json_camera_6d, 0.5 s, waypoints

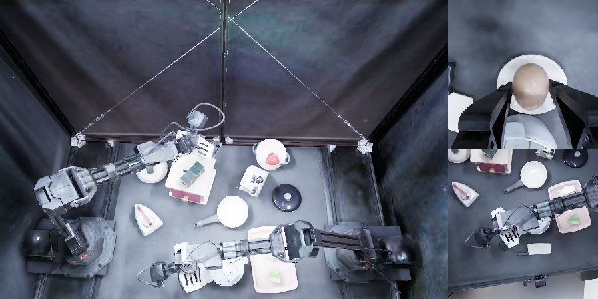R -116 417 1135, -7 54 84, -29 -81 51, 41. L -47 -29 1198, 53 -17 83, -82 -37 44, 66. Camera 1242, 2 -45 -89
{"right": {"position": [-0.116, 0.417, 1.135], "rotation": [-0.956, 0.206, -0.211, -0.287, -0.814, 0.505], "gripper": 0.041}, "left": {"position": [-0.047, -0.029, 1.198], "rotation": [-0.236, 0.911, 0.338, -0.817, -0.374, 0.438], "gripper": 0.066}}

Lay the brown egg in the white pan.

{"right": {"position": [-0.097, 0.332, 1.111], "rotation": [-0.946, 0.202, -0.255, -0.308, -0.808, 0.502], "gripper": 0.000}, "left": {"position": [-0.047, -0.029, 1.197], "rotation": [-0.234, 0.912, 0.338, -0.817, -0.373, 0.439], "gripper": 0.067}}
